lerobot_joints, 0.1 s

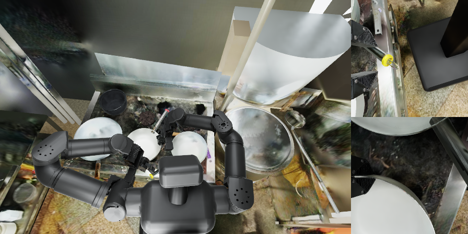R joints -91 -11 110 -76 11 -30 52, 405 102 81, -3 23 -97, -15 96 23, 4. L joints 36 118 27 -146 -20 -29 -45, 193 155 174, -7 -22 -97, 26 94 -23, 45. Camera -87 27 1232, 52 -3 -85, -1 -100 3
{"right_j1.pos": -91.2, "right_j2.pos": -11.5, "right_j3.pos": 110.4, "right_j4.pos": -76.4, "right_j5.pos": 11.2, "right_j6.pos": -29.9, "right_j7.pos": 51.6, "right_grip.pos": 3, "left_j1.pos": 36.1, "left_j2.pos": 118.0, "left_j3.pos": 26.9, "left_j4.pos": -146.5, "left_j5.pos": -19.9, "left_j6.pos": -29.0, "left_j7.pos": -45.2, "left_grip.pos": 42}

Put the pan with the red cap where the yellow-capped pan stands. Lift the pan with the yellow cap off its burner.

{"right_j1.pos": -90.5, "right_j2.pos": -11.2, "right_j3.pos": 110.6, "right_j4.pos": -76.0, "right_j5.pos": 11.5, "right_j6.pos": -29.9, "right_j7.pos": 51.1, "right_grip.pos": 0, "left_j1.pos": 36.0, "left_j2.pos": 118.0, "left_j3.pos": 26.8, "left_j4.pos": -146.4, "left_j5.pos": -19.9, "left_j6.pos": -29.0, "left_j7.pos": -45.2, "left_grip.pos": 43}
